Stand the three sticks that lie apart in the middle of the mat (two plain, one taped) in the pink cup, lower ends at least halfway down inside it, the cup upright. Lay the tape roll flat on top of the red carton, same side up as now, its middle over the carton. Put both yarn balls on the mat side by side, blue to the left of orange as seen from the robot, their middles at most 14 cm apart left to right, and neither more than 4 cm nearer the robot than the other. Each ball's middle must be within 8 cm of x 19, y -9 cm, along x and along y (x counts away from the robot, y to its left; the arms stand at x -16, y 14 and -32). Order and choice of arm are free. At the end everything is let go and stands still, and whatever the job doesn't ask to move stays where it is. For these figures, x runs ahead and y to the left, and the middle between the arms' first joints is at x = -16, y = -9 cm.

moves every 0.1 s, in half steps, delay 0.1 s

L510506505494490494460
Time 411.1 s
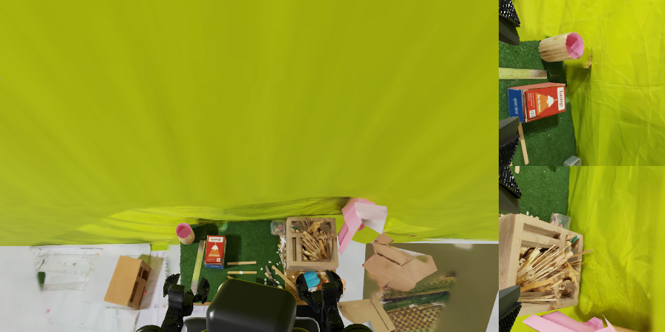C566 R560852305489556582599500513082e578766182 L450855301514559580599497485083e430767182

L519512509489480491460
L531512518485474485460e515522519
L535514518483470483460e512526527
L540512521483472483473
L539514519483470481483
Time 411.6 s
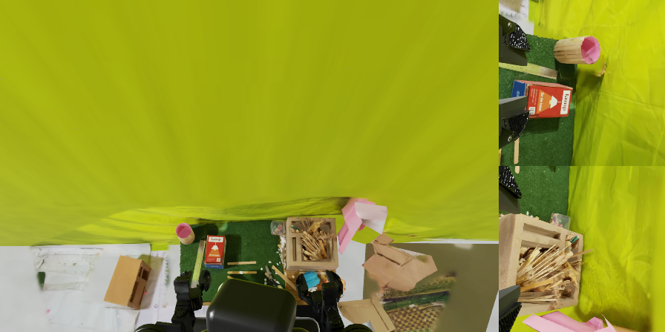C566 R560852305489556582599500513082e578766182 L456860303503570572599486509030e436772186

L536512522483468483492e538530531
L531512520483468483500e529528536
L535514520483472483500
L535514518483470481500
L531514518483468481500e519526543
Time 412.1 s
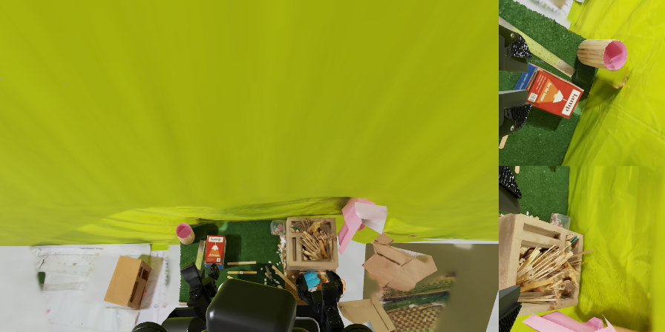C566 R560852305489556582599500513082e578766182 L464864307496581559588475540022e446778194

L529516518483468483500e499526548
L533514520483470483500
L535514520483472483500
L535514520483470483500e498522554
L533514520483470483500e494522557
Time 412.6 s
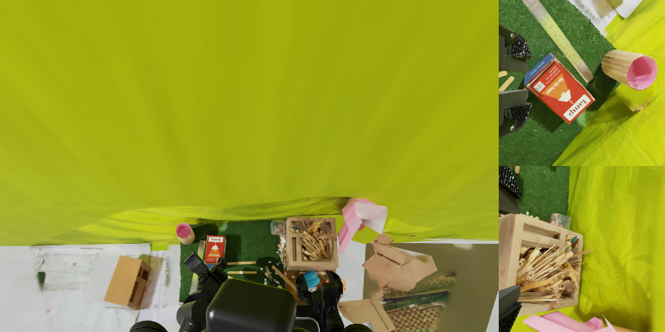C566 R560852305489556582599500513082e578766182 L471868310493591542568473568022e449784206

L533514520483470483500
L533516520483470483500
L535518518481470483500e500516562
L533520518481470483500e496514564
L531522520483470485500
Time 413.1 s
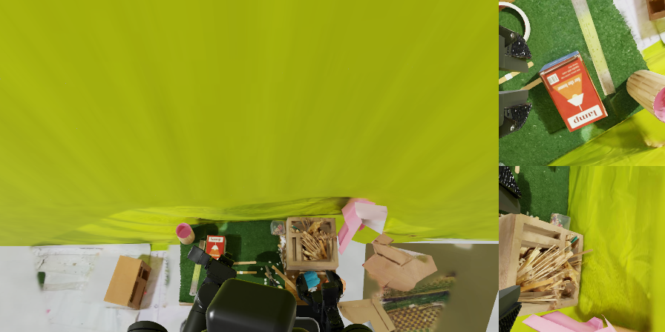C566 R560852305489556582599500513082e578766182 L479873313498597524542479588022e450788220

L531526518483470485500
L531534516483470483500
L527540516481470483500
L519548513483472485500
L511546511487478489500
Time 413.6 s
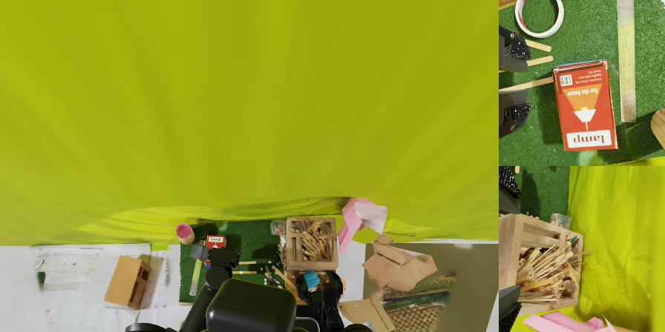C566 R560852305489556582599500513082e578766182 L486883316508599509513490599022e451789234

L506542504489484493500
L504528506494490494500
L502522504496492496500
L502522504496492496500e488496529
L502520502496492496500e484496529
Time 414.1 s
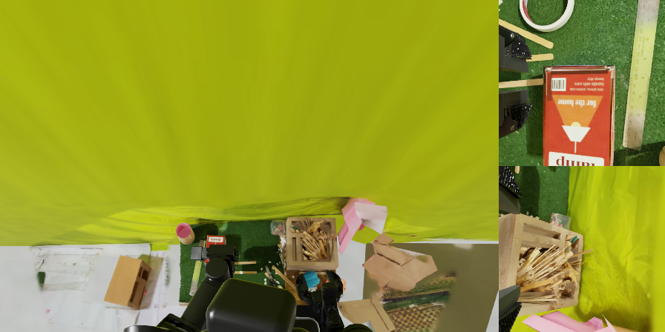C566 R560852305489556582599500513082e578766182 L487892316513599503502497600022e451789243

L496516504498496498500
L498514502498496498500
L500514500496496498500
L502512502498496498500e488496523
L502512504498496498500e484496525
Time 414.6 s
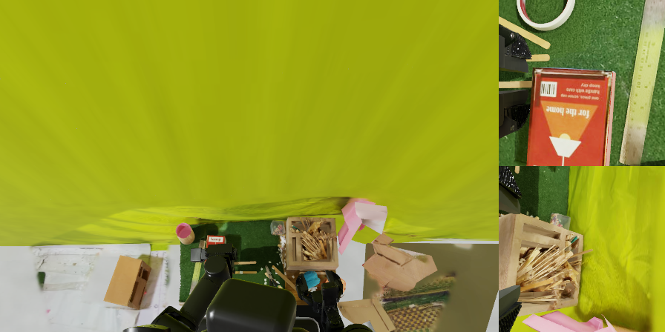C566 R560852305489556582599500513082e578766182 L487896316515599501497500600022e450788248

L496508502
hold
hold
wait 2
L500506502500498498500
L502512504
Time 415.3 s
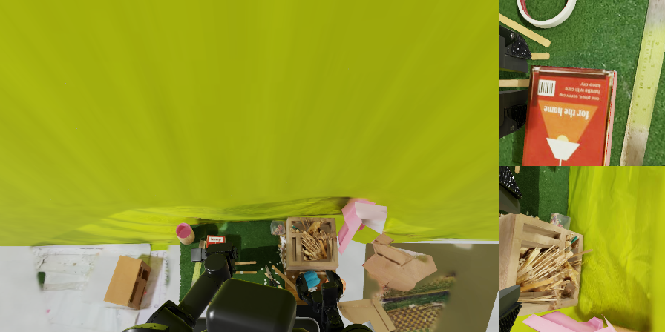C566 R560852305489556582599500513082e578766182 L487897317515599500496500600022e448787251

L502510504500498500500
L504504504
L504504502e485496515
L502504500e479496517
L496502502
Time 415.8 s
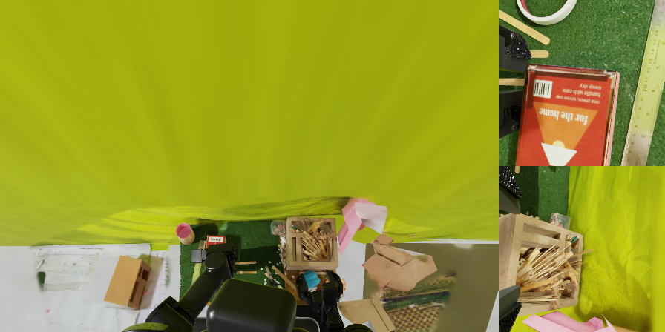C566 R560852305489556582599500513082e578766182 L487899317516599500495501600022e448787253

L500502502
hold
L504502500
L506502500e489496513
L504502500e485496515
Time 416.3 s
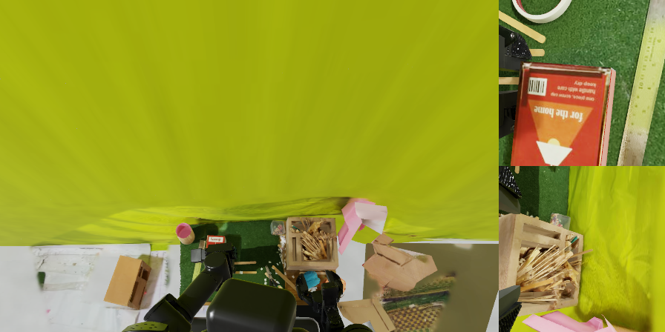C566 R560852305489556582599500513082e578766182 L487900317516599500495501600022e447786255

L496502502
hold
L502504500
L502504500
L504502500e491496511
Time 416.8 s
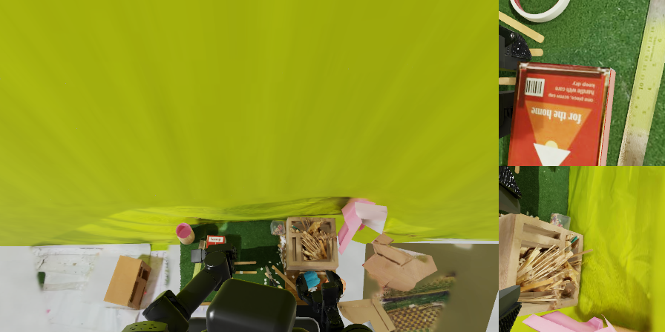C566 R560852305489556582599500513082e578766182 L487900317515599500495500600022e445786257

L500500500
L500500500
hold
hold
hold
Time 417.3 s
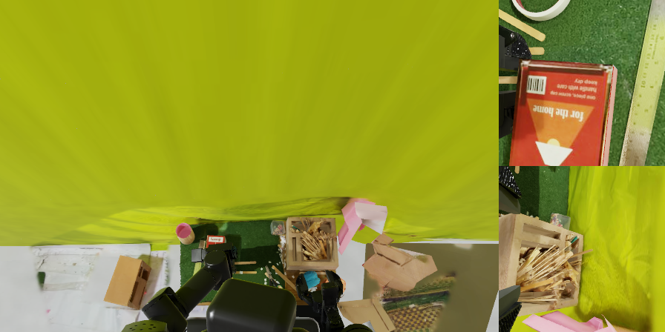C566 R560852305489556582599500513082e578766182 L487900317515599500496500600022e444785258

hold
L502500498500498498485
L502500498500498500485
L500502498500500500489
L498500498
hold
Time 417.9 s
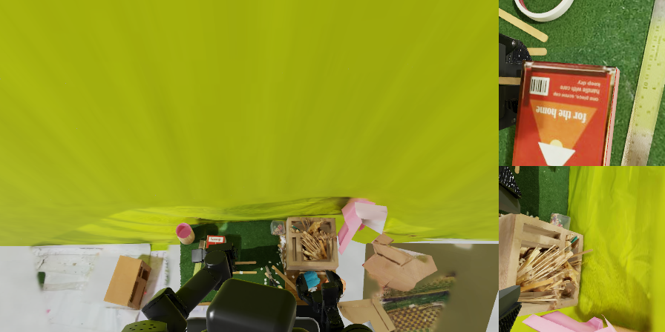C566 R560852305489556582599500513082e578766182 L487900317516599500495500600009e444785258

hold
hold
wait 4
L498474500502502502500
L498450500504506504500
L502432502513518507500
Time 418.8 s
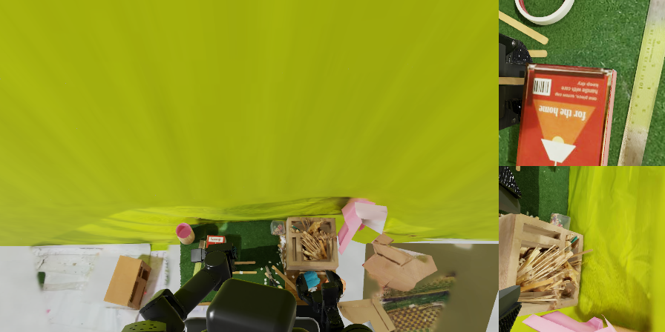C566 R560852305489556582599500513082e578766182 L486895317514599501497499600009e440785256

L502424500517528511500
L504424498519532511500
L504428500519532511500
L498432502519530513500
L494432506521530515500
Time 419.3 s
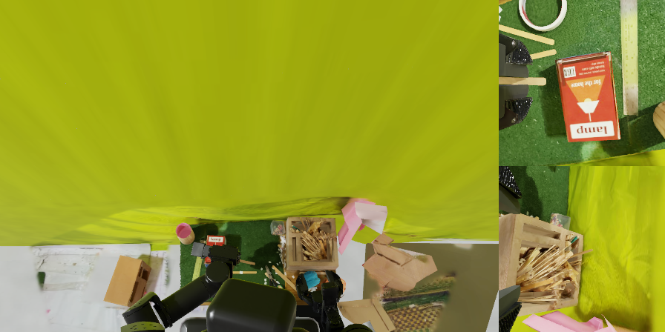C566 R560852305489556582599500513082e578766182 L486876318505599515524484596009e428784252

L487434511521528517500
L481436513519528519500
L471440520519528519500
L466442526521526521500
L456448529522524523500
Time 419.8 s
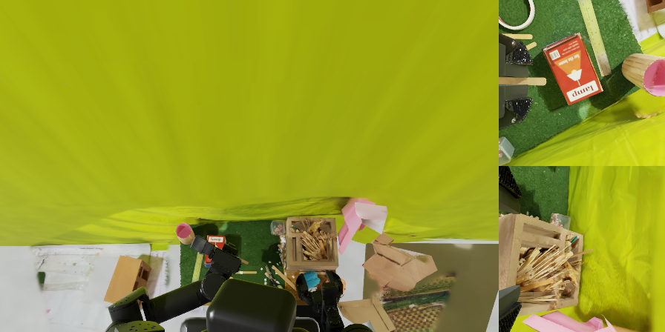C566 R560852305489556582599500513082e578766182 L479860322494594533549474583009e417780254

L454450531522524523500
L448452534522522525500
L446454536520520525500
L446462536520518527500
L444466536522518527500
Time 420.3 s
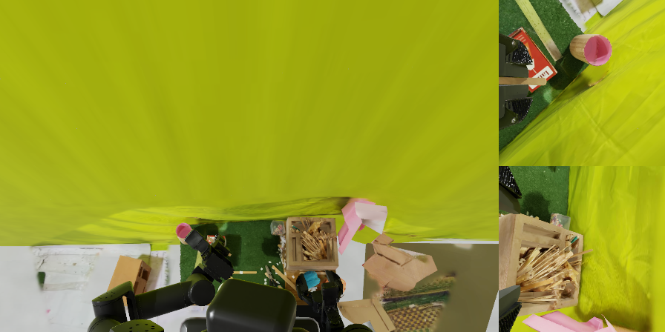C566 R560852305489556582599500513082e578766182 L466848330482584552569473567009e408774257

L444474534522516529500
L442480536522514529500
L444488534520512531500e489498487
L442494534520512531500e495502484
L444502530520508531500
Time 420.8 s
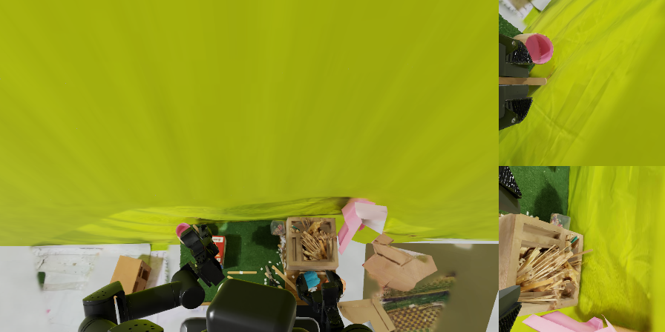C566 R560852305489556582599500513082e578766182 L452843339470565570583481552009e404771256

L444504530520506531500
L469506516511504517500
L475506516509504515500
L473502520513506517500
L471504518513504517500e509512487
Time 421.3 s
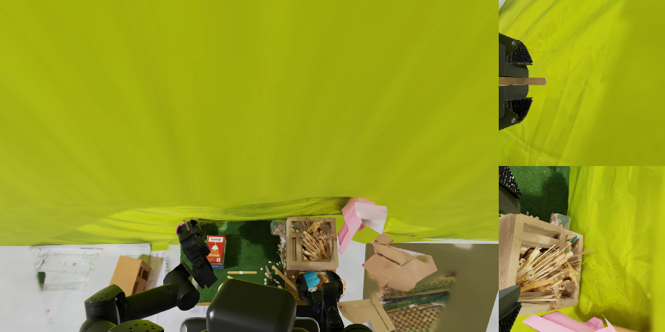C566 R560852305489556582599500513082e578766182 L441844345462548579588491547009e404772255

L481504511509502511500e509510485
L484506507505502508500
L485502511505502508500
L487500511505502508500
L491500509507502508500
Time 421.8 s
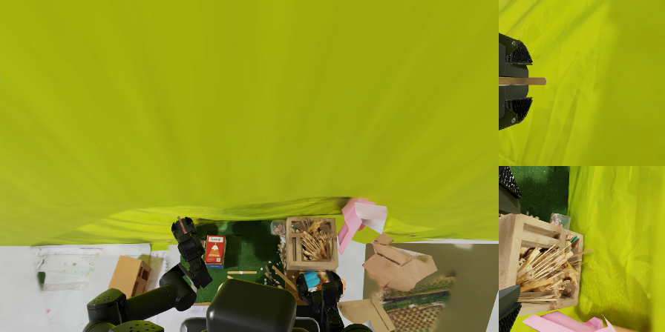C566 R560852305489556582599500513082e578766182 L437844348460540582589497545009e406774254

L491500509507502508500
L491504509504502506500
L490504507504502506500
L496502504e505506490
Le503504490
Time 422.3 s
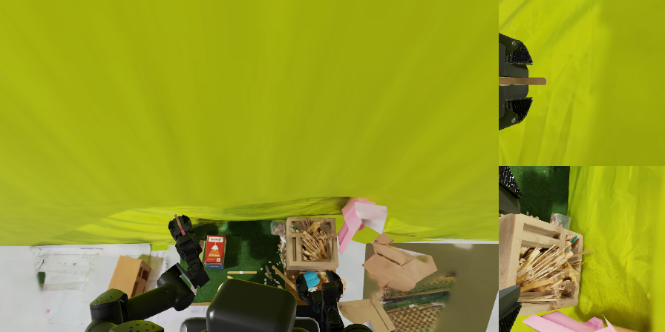C566 R560852305489556582599500513082e578766182 L434844349459534585590499544009e407775253

hold
hold
hold
L502520500
L502540500
L502560496
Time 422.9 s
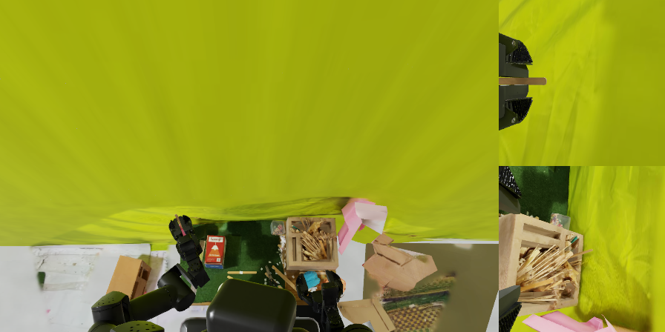C566 R560852305489556582599500513082e578766182 L434848350460534585590499543009e410777252

L500568496
L500544496
L498536496
L498538500
L498542494
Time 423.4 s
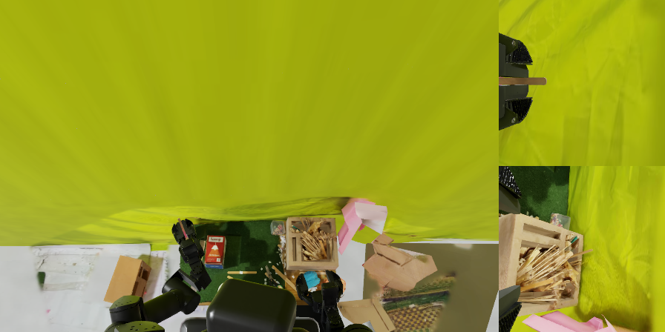C566 R560852305489556582599500513082e578766182 L435860349460534585590499543009e420782252

L498530496
L498524498
L498520500
L498518498
L498516498
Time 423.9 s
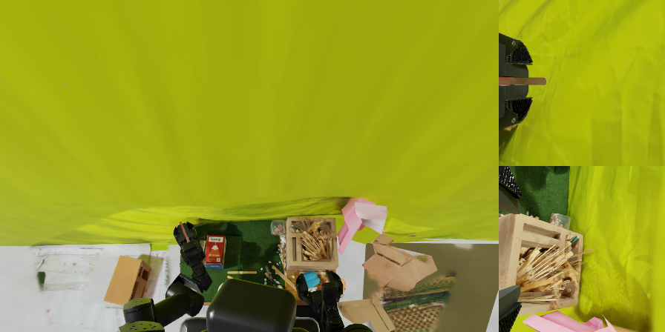C566 R560852305489556582599500513082e578766182 L435866349460534585590499543009e428785251

L498516498
L498514500
L498514500
L498510498
L498506498
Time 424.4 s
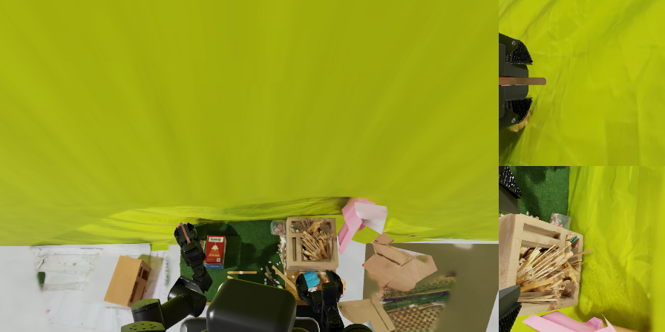C566 R560852305489556582599500513082e578766182 L435870349460534585590499543009e433786252

hold
hold
hold
hold
L500500500500500500522
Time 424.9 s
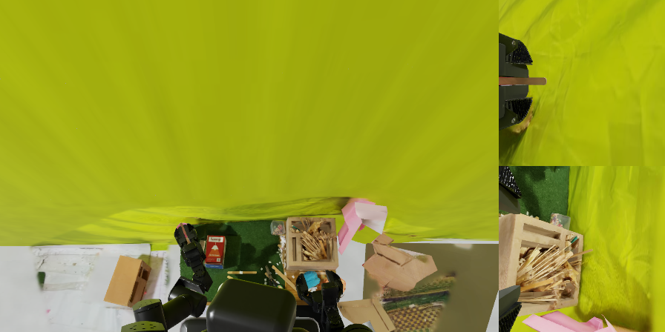C566 R560852305489556582599500513082e578766182 L435870349459534585590499543009e434786252

L500500500500500500522
L500500500500500500517
L500500500500500500507
hold
hold
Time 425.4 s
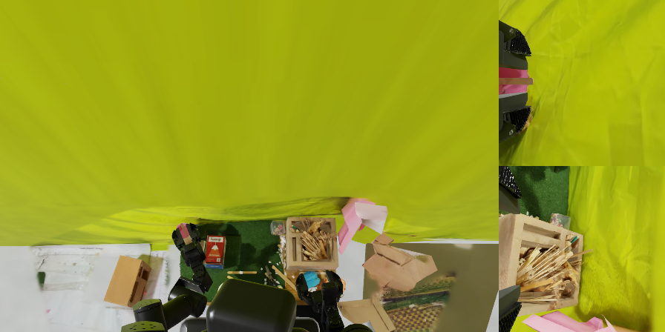C566 R560852305489556582599500513082e578766182 L435870349459534585590499544029e432785251

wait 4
L507482485496500498500
L514466471494502498500
L525466454490506497500
L534476441483506493500
L534480445483506493500
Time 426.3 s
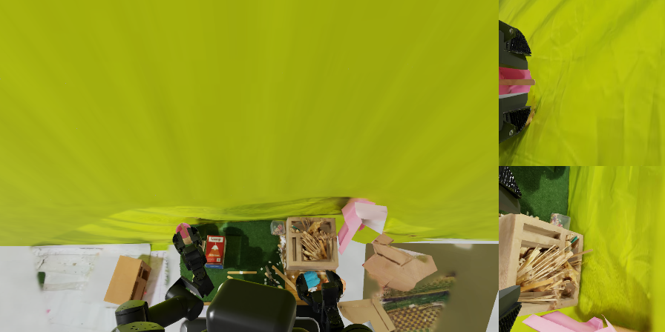C566 R560852305489556582599500513082e578766182 L439864340461542582591500543030e420782249

L534494445483504493500
L536508439481504493500
L538514435479504493500
L536516435479504493500e484496471
L538518437479506493500e488498471
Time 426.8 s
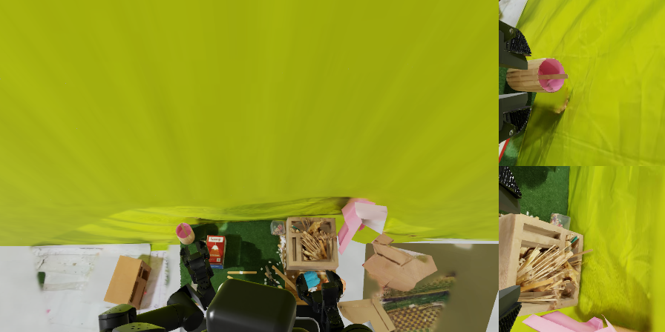C566 R560852305489556582599500513082e578766182 L448865326467557575592501539030e411779245

L536520437481504493500
L534518439481504493500
L536518437479504491500
L536518437479504491500
L536518437479504493500
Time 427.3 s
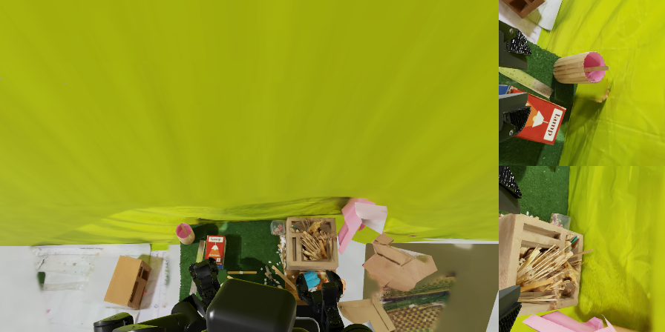C566 R560852305489556582599500513082e578766182 L458870310474571565593501536030e409779240

L536520435479506493500
L536518437479506493500e500502476
L536522437479504493500e504504474
L536524439479502491500
L538524441479504491500
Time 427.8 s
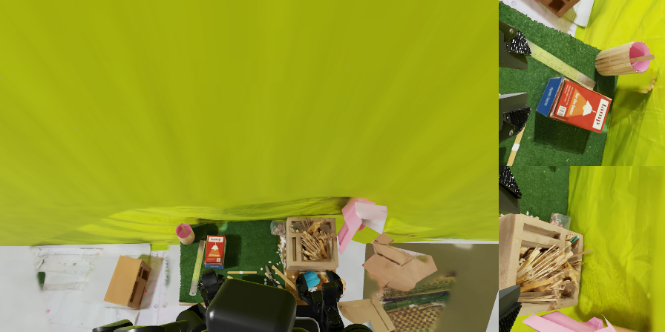C566 R560852305489556582599500513082e578766182 L467875294481584552595501532030e409779237

L531536454479506491500
L524546466481506493500
L510544477484504495500
L509534485488502497500
L504518494e508504493
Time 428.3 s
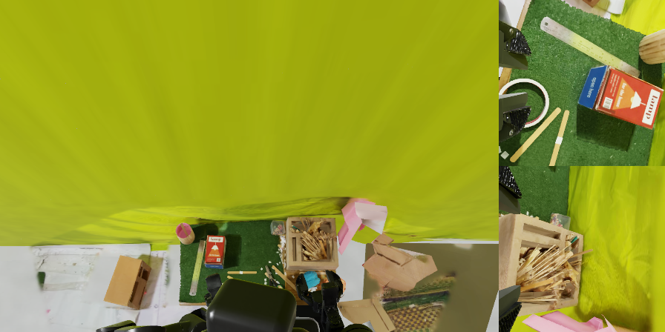C566 R560852305489556582599500513082e578766182 L472885286488592538596500528030e411780236

L504516500496500498500
L500520498496500498500
L498520500496502498500
L500516502
L498514504498500500500
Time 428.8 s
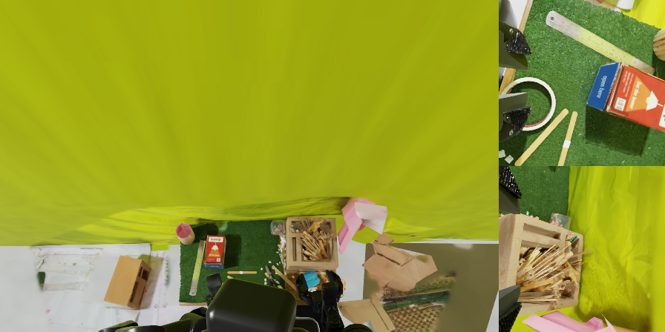C566 R560852305489556582599500513082e578766182 L473890285490593536596500528030e413781236

L500514500496500498500
L500514502
L498514504498502500500
L500508502
hold
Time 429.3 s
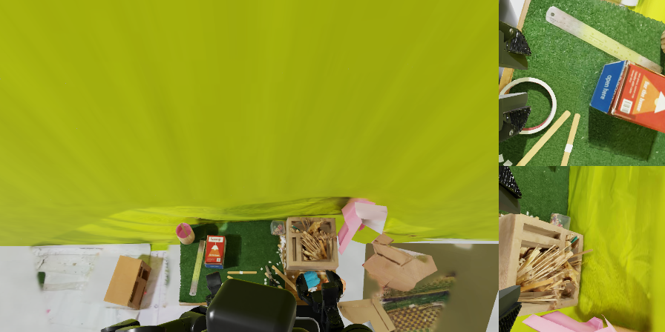C566 R560852305489556582599500513082e578766182 L473893285491594533596500527030e414782237

hold
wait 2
L500510502
L498518502
L498518502
L498514502
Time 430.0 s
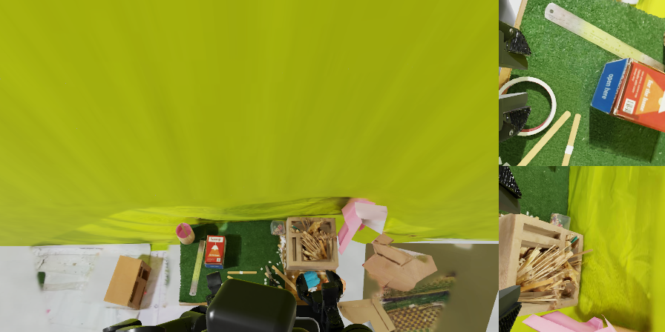C566 R560852305489556582599500513082e578766182 L473896286491594533596500527030e416783237

L500512502
L498514502
L498510500
L498508500
L500510500
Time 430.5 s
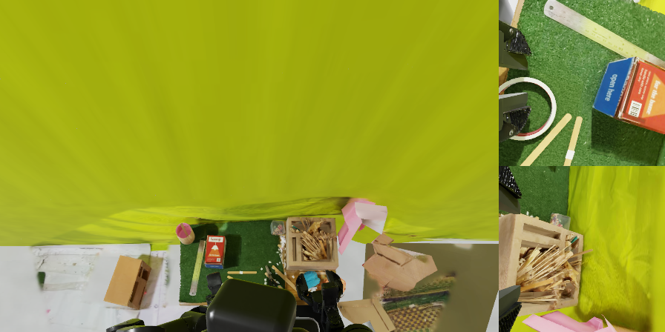C566 R560852305489556582599500513082e578766182 L473898286491594533596500527030e417783238

L500506500
hold
hold
hold
L500500502500498500471
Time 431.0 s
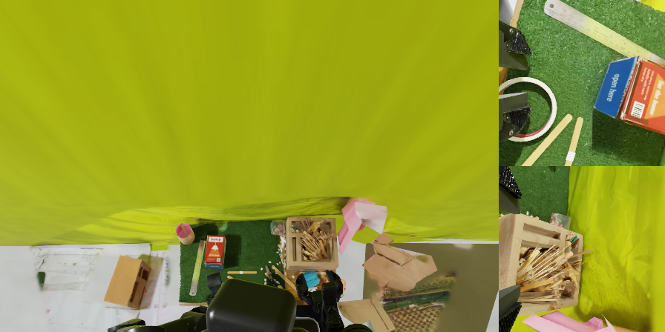C566 R560852305489556582599500513082e578766182 L473899286491594533596500527030e418784238

L500500500500500500471
L500500500500500500480
L498500500500500500495
L498500500500500500495
L498500500500500500495
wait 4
L502478498
L502456496
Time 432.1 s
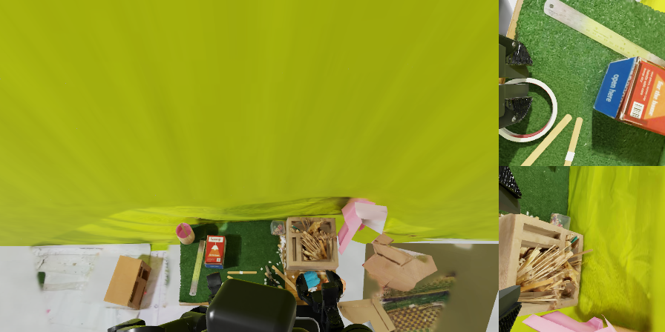C566 R560852305489556582599500513082e578766182 L472898286491594533596500527007e416783238

L504434494
L504420494
L499418510
L494424524
L484446551
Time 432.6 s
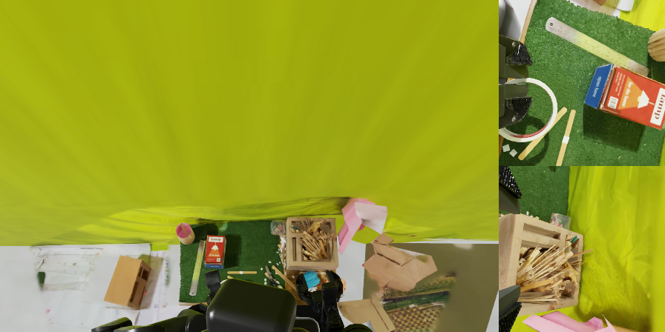C566 R560852305489556582599500513082e578766182 L472879287491594533596500527007e408778238

L481468568
L482482555e495494512
L484490555e499498512
L482498559
L482498555
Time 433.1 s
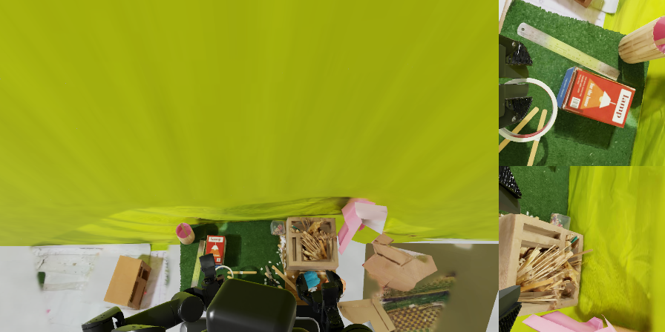C566 R560852305489556582599500513082e578766182 L467875301491594533596500527007e405776243

L482496559
L480500562
L482498557
L486502553
L489508547
